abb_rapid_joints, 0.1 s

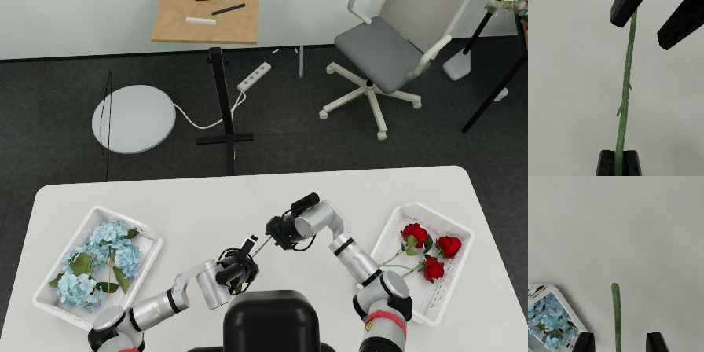R joints -61 -36 33 -76 -70 73 -14, 440 -59 205, 7 49 -87, -65 -64 -41, 36. L joints -46 40 -48 -114 28 65 57, 364 29 191, 42 -39 -82, -61 -79 6, 4. Camera 44 -10 1417, 46 -2 -89, -4 -100 0
T_ROB_R: MoveAbsJ [-60.9,-36.5,33.2,-76.0,-70.4,72.9,-14.0], vmax, fine, tool0;
T_ROB_R: g_MoveTo 36.1;
T_ROB_L: MoveAbsJ [-46.2,40.4,-48.2,-114.4,28.2,65.5,56.9], vmax, fine, tool0;
T_ROB_L: g_MoveTo 3.6;

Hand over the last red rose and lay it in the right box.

T_ROB_R: MoveAbsJ [-61.2,-35.5,33.7,-74.6,-69.9,72.1,-14.7], vmax, fine, tool0;
T_ROB_L: g_MoveTo 0.0;
